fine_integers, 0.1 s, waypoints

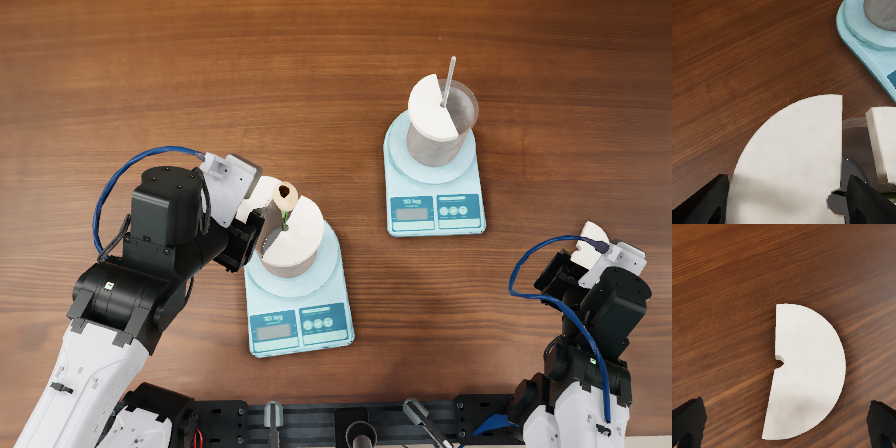R 214 -357 58, 68 -36 -63, -49 -87 -3, 79. L 276 139 193, 62 -36 -70, -51 -86 -1, 55. Camera 29 29 889, 30 -2 -95, -2 -100 1
21375,-35664,5767,25863,-6924,12367,7852,27576,13877,19343,26323,-7208,11135,5496

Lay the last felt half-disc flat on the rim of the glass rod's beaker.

21107,-36475,6035,25344,-7303,12348,7948,27620,13899,19397,26309,-7204,11154,1346
